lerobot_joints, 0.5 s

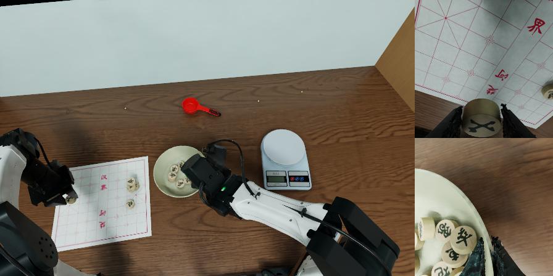R joints 46 92 50 -12 24 50, 322 -28 100, 66 8 -74, -14 -96 -24, 8. L joints 25 103 81 -76 2 -4, 271 370 121, -12 -8 -99, 49 -87 1, 25. Camera 23 -15 813, 50 -3 -87, -10 -99 -2
{"right_j1.pos": 46.1, "right_j2.pos": 92.0, "right_j3.pos": 49.9, "right_j4.pos": -12.4, "right_j5.pos": 23.9, "right_j6.pos": 49.9, "right_grip.pos": 8, "left_j1.pos": 24.9, "left_j2.pos": 103.4, "left_j3.pos": 81.5, "left_j4.pos": -76.1, "left_j5.pos": 2.1, "left_j6.pos": -3.6, "left_grip.pos": 27}

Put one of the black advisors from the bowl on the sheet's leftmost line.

{"right_j1.pos": 46.1, "right_j2.pos": 92.0, "right_j3.pos": 49.9, "right_j4.pos": -12.4, "right_j5.pos": 23.9, "right_j6.pos": 49.9, "right_grip.pos": 0, "left_j1.pos": 35.6, "left_j2.pos": 110.4, "left_j3.pos": 84.5, "left_j4.pos": -72.7, "left_j5.pos": -1.1, "left_j6.pos": 14.1, "left_grip.pos": 24}
